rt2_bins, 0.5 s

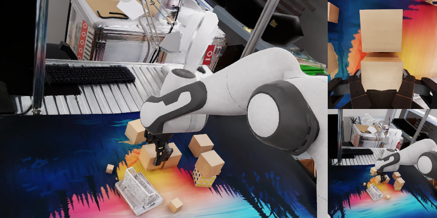R 644 -7 57, 1 -2 -100, -99 -11 -1, 57. Camera -23 490 822, 67 -48 -57, -38 -88 29

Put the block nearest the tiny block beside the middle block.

0 129 124 123 128 128 128 204
